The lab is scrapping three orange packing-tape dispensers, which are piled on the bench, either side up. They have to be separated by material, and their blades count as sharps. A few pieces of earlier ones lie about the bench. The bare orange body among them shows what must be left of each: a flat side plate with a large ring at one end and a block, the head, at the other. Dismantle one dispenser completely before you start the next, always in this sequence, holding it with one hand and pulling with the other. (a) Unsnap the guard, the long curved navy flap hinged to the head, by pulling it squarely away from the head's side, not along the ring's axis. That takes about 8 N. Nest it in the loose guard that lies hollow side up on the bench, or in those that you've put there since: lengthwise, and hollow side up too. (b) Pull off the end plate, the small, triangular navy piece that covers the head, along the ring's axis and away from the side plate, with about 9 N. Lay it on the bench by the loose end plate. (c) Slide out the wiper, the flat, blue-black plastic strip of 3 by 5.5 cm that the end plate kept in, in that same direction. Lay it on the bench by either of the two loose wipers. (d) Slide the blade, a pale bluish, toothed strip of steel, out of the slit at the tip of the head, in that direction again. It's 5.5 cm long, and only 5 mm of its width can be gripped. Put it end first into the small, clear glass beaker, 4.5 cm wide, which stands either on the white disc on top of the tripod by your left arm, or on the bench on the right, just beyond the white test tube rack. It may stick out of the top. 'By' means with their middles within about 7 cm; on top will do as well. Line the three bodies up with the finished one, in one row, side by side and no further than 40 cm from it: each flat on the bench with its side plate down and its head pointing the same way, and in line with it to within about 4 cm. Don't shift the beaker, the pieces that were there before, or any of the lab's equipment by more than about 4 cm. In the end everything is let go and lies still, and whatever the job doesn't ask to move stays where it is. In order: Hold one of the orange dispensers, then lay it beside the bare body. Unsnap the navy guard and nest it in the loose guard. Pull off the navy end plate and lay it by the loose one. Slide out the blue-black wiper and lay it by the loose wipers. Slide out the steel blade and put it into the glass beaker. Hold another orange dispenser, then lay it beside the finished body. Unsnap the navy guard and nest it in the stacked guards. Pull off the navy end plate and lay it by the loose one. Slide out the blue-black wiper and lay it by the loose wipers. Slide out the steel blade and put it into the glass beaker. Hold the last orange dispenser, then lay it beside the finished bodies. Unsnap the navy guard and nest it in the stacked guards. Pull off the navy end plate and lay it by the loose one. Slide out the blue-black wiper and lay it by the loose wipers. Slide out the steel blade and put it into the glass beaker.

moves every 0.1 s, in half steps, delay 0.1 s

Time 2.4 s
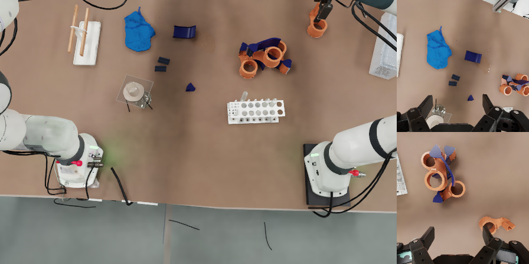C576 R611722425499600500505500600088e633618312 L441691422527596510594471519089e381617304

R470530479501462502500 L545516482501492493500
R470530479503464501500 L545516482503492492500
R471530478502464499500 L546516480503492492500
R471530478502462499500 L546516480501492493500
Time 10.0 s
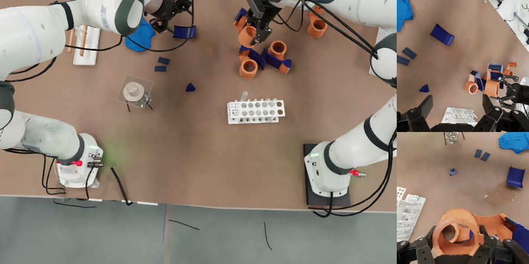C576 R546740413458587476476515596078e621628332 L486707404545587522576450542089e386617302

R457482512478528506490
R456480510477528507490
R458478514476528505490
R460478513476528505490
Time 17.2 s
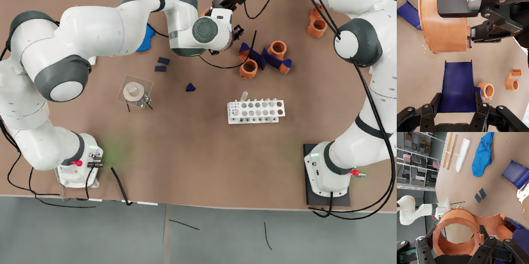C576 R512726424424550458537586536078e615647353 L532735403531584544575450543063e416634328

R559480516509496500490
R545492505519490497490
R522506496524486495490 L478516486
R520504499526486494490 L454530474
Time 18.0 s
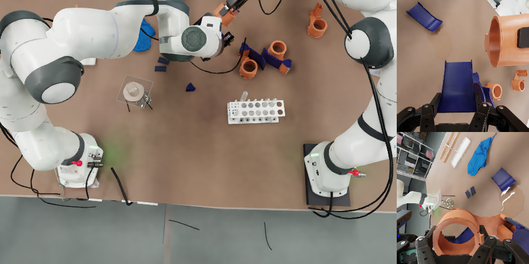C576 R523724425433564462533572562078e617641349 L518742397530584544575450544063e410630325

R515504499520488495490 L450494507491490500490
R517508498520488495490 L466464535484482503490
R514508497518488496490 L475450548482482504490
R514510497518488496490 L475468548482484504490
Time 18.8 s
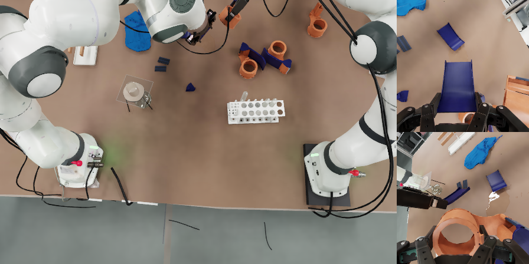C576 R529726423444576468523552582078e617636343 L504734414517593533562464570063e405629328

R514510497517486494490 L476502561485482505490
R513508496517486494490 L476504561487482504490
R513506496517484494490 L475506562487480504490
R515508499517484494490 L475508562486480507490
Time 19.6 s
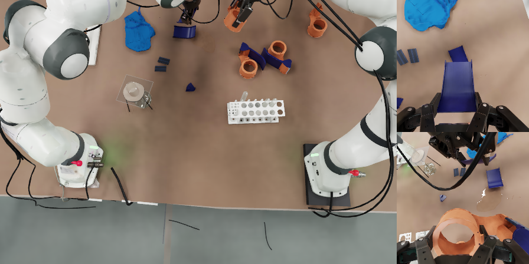C576 R535729422458588476505529596078e617632338 L491741439499599516537485592063e413643345

R514508497514484493490 L487552537488478508490
R513506500514484493490 L492558533490480507490
R514506497516484492490 L493562530490480507490
R514508497514482493490 L493560526489478510490
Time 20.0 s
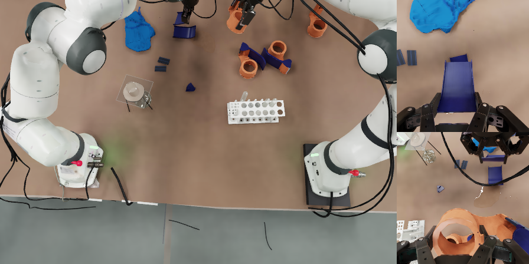C576 R538730421464591479496521598078e617631336 L488752445492599509524493597063e417654352

R514508497513482491490 L494562523489480510490
R515508499513482491490 L497564521492484506490
R514506497513482491490 L496566520494486505490
R513506496512482492490 L495560513496488504490
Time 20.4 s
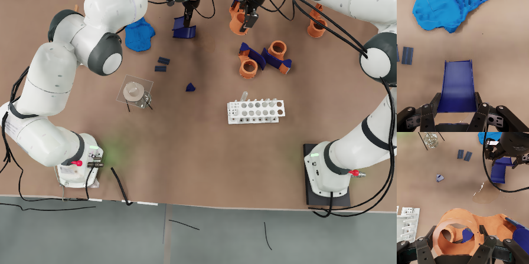C576 R541731420472595484484512598078e617629333 L486766449485599502511500599063e422668358

R517508498514478488490 L502554508496494502490
R520508499516476488490 L504550503
R512506496512486492490 L503530501
R513504498510484493490 L510524502
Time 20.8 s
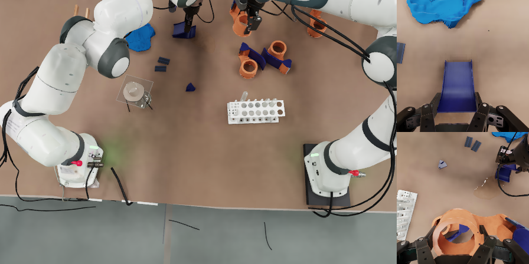C576 R544733419481597489471506596078e617628331 L486776450483599500509501600063e424677360

R518508500512476488490 L516522501
R511506499509484491490 L513520500
R507504496507486492490 L511524499
R514504502509482491490 L507522501
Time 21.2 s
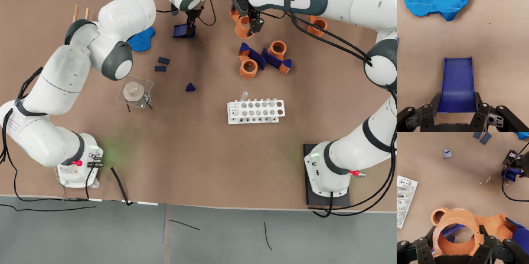C576 R547734419489599493457502590078e617627329 L488779450483599501509501600063e425682360

R514506497508482489490 L511526499
R504502498506490495490 L507522501
R505502502504492496490 L504516500
R508502503506490495490 L504514500
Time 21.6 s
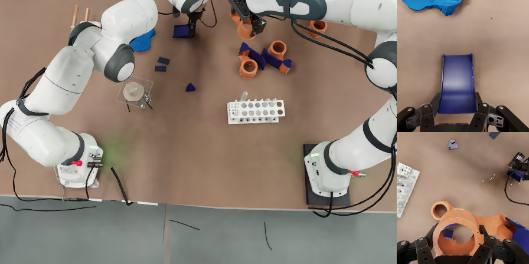C576 R549735418495600496450501587078e617626328 L489782450483599501509501600063e425685361

R508504498505488493490 L506518499
R506502499505488493490 L508522498
R506502499505488493490 L508522498
R505502502503492496490 L506516499
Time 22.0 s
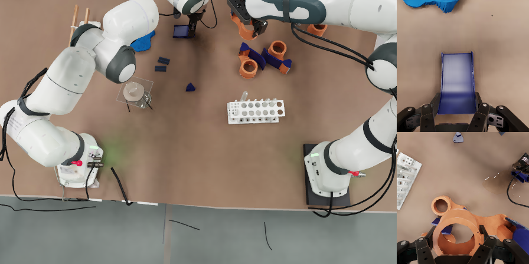C576 R550735418499600498444501583078e617626327 L490785450483599501509501600063e426687361

L504510498
L502506499
R496500502 L502506499
R496500502 L502506499
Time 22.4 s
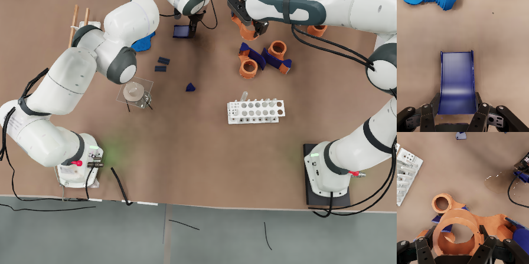C576 R551735418500600499443501582078e617626327 L490785450483599501509501600063e426688361

L502506499
L502506499
L502504499
hold
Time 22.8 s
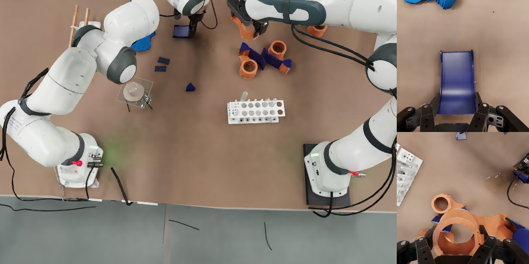C576 R551735418499600499443501582078e616626327 L490785450483599500509501600063e426688361

hold
hold
R490504494 L500502500500500500515
R480508487 L500500500500500500515
R474512484 L500500500500500500515
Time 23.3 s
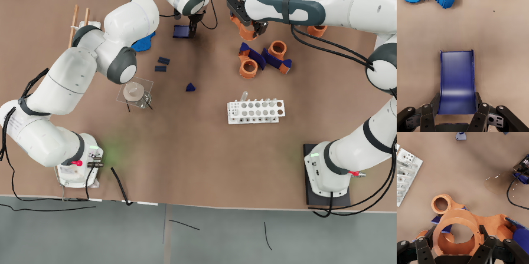C576 R548736416499600498443501582078e616626327 L490786450484599500508501600073e426688361

R477512485 L499496503500500500510
R477512485 L503462501
R473512482 L504436500
R480510487 L505444497
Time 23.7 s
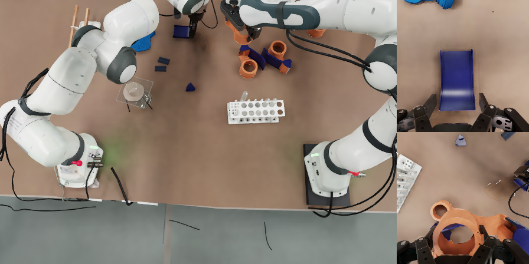C576 R543739413499600498443501582078e614627328 L491780450484599500508501600078e425686361

R484510490 L501452488500502496477
R483510488 L502454481500504491477
R477512485 L498440479499502489480
R473512482 L495440467497506481490
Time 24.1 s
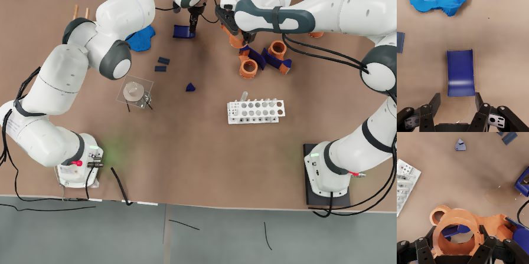C576 R538741410499600498443501582078e613628328 L492768447489599500510501599057e422672358

R473514482 L498460456498510470500
R480510487 L491478464498506479500
R478512486 L489466463498508479500
R475512486 L504462458499510471500
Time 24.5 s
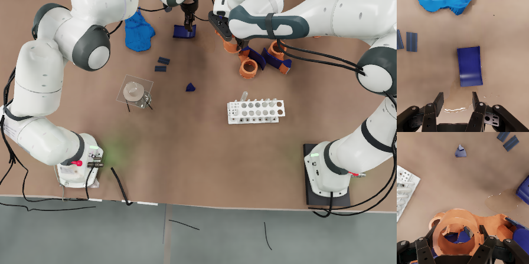C576 R534743407499600498443501582078e611629328 L492761441506600499517500599055e414654354

R478510486 L494472465500506478500
R478510486 L484466463501506479500
R478510486 L504462458499510471500
R478510486 L498472463500506478500
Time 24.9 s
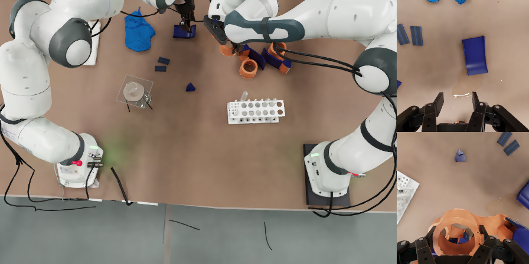C576 R529745404499600498443501582078e609630329 L493753433525597498522497597055e406643350

R475512486 L482466464501506479500
R476512487 L502458459501510470500
R479510488 L498470463501506475500
R477512485 L485468465503506479500
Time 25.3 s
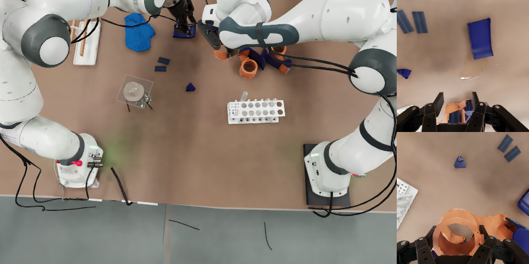C576 R523748400499600498443501582078e606631330 L490745425541591497526492596055e398635344

R475512486 L504460458504510471500
R478510486 L498468465502506477500
R476512487 L490472462503504479500
R479510490 L508468458503508474500
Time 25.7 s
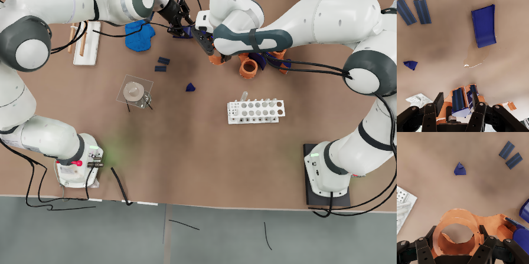C576 R519750398499600498443501582078e604632330 L491738419555583496529486594055e391629339

R480510486 L504474462504506476500
R484510490 L504504480503500492500
R492504497 L522522494
R491504495 L527530496
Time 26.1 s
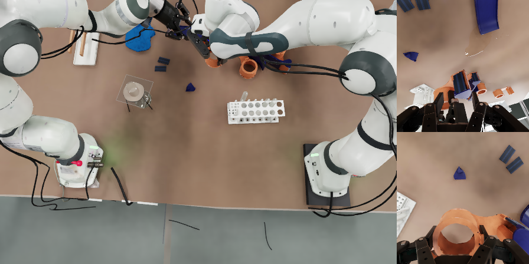C576 R515752395499600498443501582078e602634331 L494737413563577496530481594055e390627336

R490504494 L518520500
R494504496 L511512499
R495502498 L510512497
R496504497 L510512497
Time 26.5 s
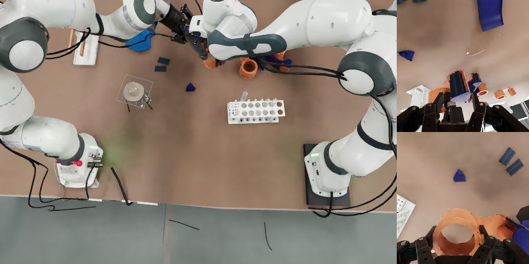C576 R514752394499600498443501582078e602634331 L497741412563577496530481594055e391629339

R494502496 L509512500
R496502497 L511510499
R495502498 L509512500
L504506500
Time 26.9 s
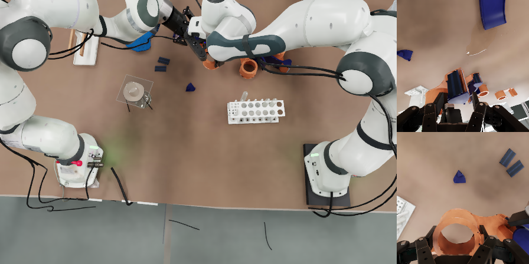C576 R513753393499600498443501582078e601634331 L499743412563577496530481594055e392630341

hold
hold
hold
hold
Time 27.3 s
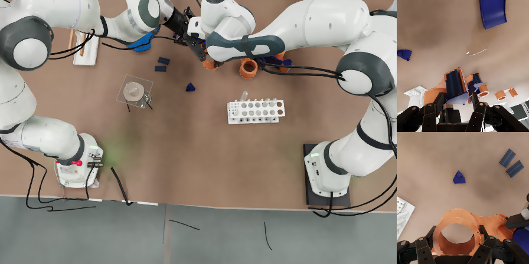C576 R512753393499600499443501582078e601635331 L499743412563577496530481594055e393631341

hold
L498504501
L497506499
L498506501498500501460
L500504500498500501460
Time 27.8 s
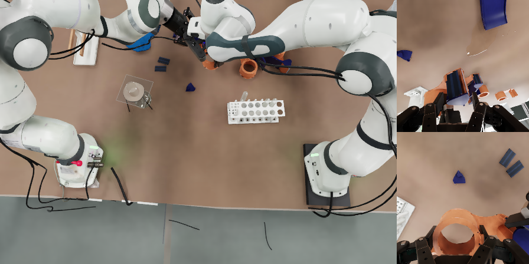C576 R512753393499600499443501582078e601635331 L499744412563578496529481594053e393631341

L501502502500502500460
L502500499500502500460
L502500499500500500460
L502502499500500500460
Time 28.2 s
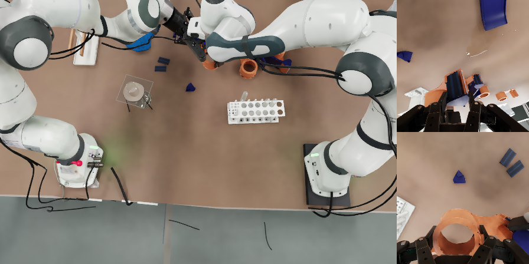C576 R512753393500600499443501582078e601635331 L499744412563578495530481594042e393631341

L502490499500500500460
L502480499
L502458499
R502504499 L502444499
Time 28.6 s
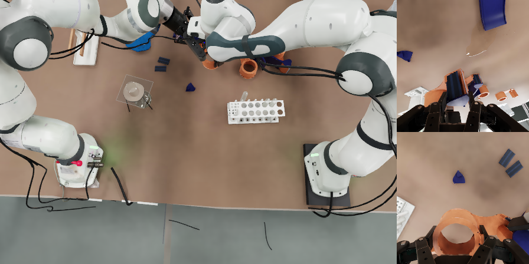C576 R512751394499600500443499582078e601635331 L498741412562578496530482594042e392630339

R505512497 L505452497
R507520496 L509468496
R498502501 L497504499
R499490498 L495510503
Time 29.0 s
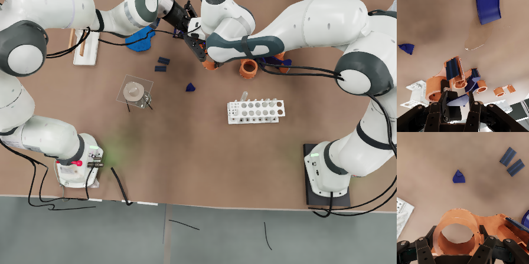C576 R512753394499600499443500582078e601635331 L499736412563578495530482594042e392628337

R503498496
R501506497
hold
hold
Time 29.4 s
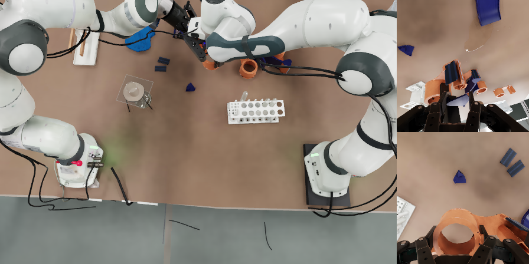C576 R513753393499600499443501582078e601635331 L499736412563578495530481594042e392628337

hold
hold
L474486502502504504490
L447472506503510505490
L447472506501508506490
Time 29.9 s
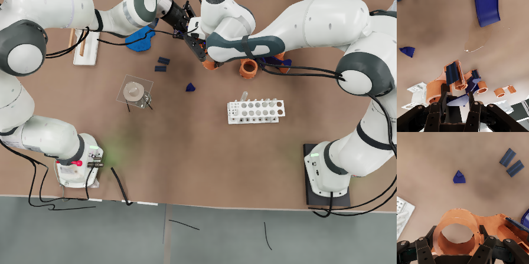C576 R513753393499600499443501582078e601635331 L494733413561579495533480592042e391627335

L449476501501508506490
L450482493504510509490
L431470496504512509490
L450476498503508505490
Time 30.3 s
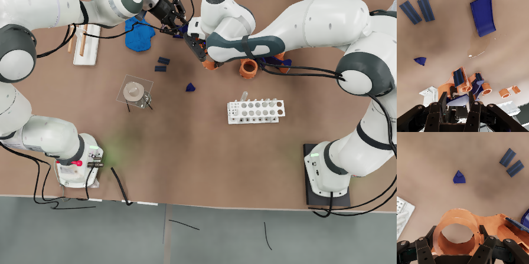C576 R513753393499600499443501582078e601634331 L481726413556582492541480589042e387623328

L469500473501510506490
L476518447502512508490
L465514435504512509490
L481530453506512508490
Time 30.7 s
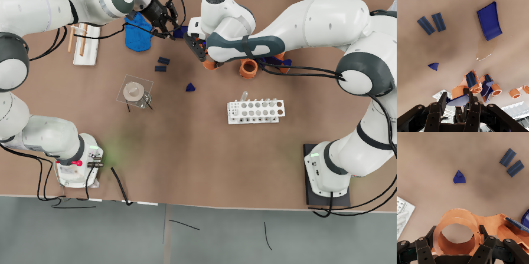C576 R513753393499600499443501582078e601634331 L475729403551585489550481584042e387621324

L505556469504512507490
L519576484502512508490
L513550494502508504490
L510542493503508505490
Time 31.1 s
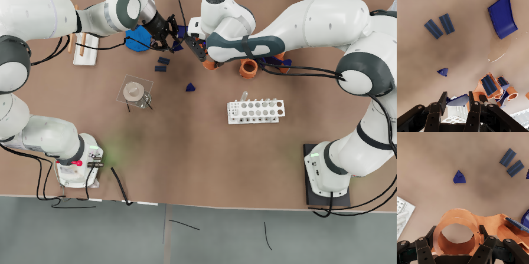C576 R513753393499600499443501582078e601634331 L477741398547587486557482581042e388622325

L513550487503510505490
L521574483502512508490
L514552493503508505490
L511544495503508505490
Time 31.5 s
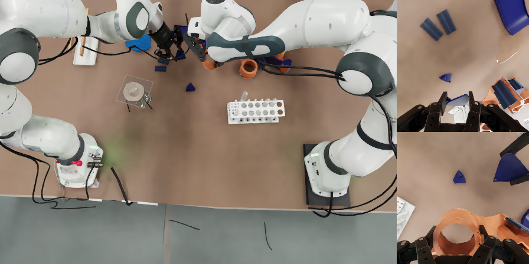C576 R513753393499600499443501582078e601634331 L480752395542589484564484575042e391626333

L513550489503510505490
L519574484502512508490
L515556495503508505490
L512546496503508505490
